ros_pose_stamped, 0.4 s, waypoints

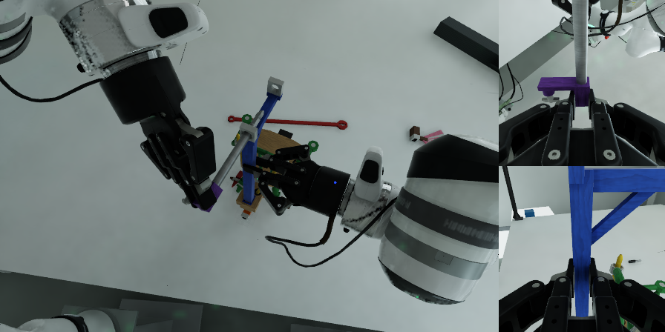R 358 29 327, 32 93 -18, 95 -32 1, 17. L 248 81 437, -56 -45 -70, -26 -70 66, 18. Camera 140 8 756, 45 5 -89, 14 -99 1
right_pose: {position: {x: 0.3581, y: 0.0291, z: 0.3271}, orientation: {x: -0.624, y: -0.450, z: -0.521, w: 0.370}}
right_gripper: {position: 0.0166}
left_pose: {position: {x: 0.2475, y: 0.0809, z: 0.4371}, orientation: {x: 0.893, y: -0.227, z: -0.231, w: 0.314}}
left_gripper: {position: 0.0184}

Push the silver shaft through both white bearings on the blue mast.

right_pose: {position: {x: 0.3580, y: 0.0292, z: 0.3271}, orientation: {x: -0.624, y: -0.451, z: -0.520, w: 0.370}}
right_gripper: {position: 0.0002}
left_pose: {position: {x: 0.2647, y: 0.0726, z: 0.4363}, orientation: {x: 0.893, y: -0.226, z: -0.234, w: 0.311}}
left_gripper: {position: 0.0000}
